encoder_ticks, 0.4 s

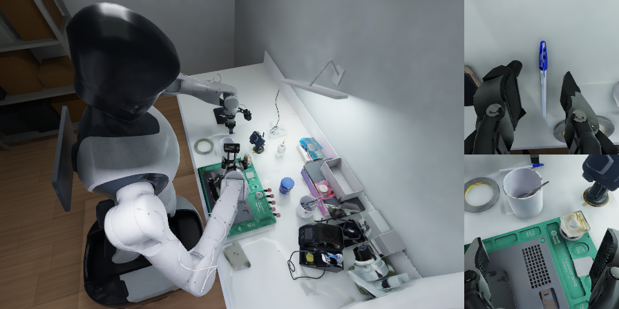R joints -62 -60 42 -108 -53 -21 35, 365 81 183, 27 86 -42, 95 -30 0, 105. L joints 37 -41 -29 -72 20 8 -72, 432 378 41, 1 0 -100, -15 -99 0, 36. Camera 173 -505 1085, 17 55 -82, 96 -28 1
1343,1361,2525,817,1448,1812,2452,105,2466,1583,1721,1233,2278,2138,1227,36

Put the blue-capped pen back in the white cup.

1343,1361,2525,817,1448,1812,2452,105,2471,1571,1724,1251,2279,2138,1237,31
